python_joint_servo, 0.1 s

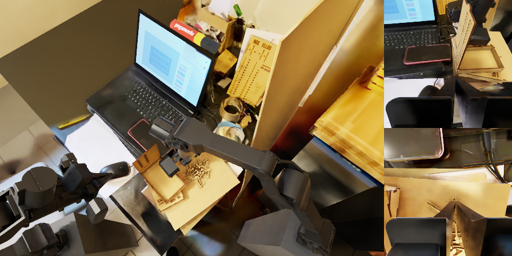R joints -1 129 115 -71 7 19, 258 -19 69, 15 1 -99, 63 -77 9, 2. L joints 13 40 38 -34 0 1, 164 199 183, 51 -62 -60, -78 -63 0, 0. Camera 7 -29 791, 44 -1 -90, -2 -100 0
right.servo_j([-0.011, 2.259, 2.006, -1.235, 0.121, 0.327])
right.gripper.move(0.002)
left.servo_j([0.225, 0.707, 0.667, -0.598, 0.007, 0.009])
left.gripper.move(0.000)

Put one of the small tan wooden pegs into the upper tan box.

right.servo_j([-0.005, 2.260, 2.100, -1.324, 0.122, 0.328])
right.gripper.move(0.000)
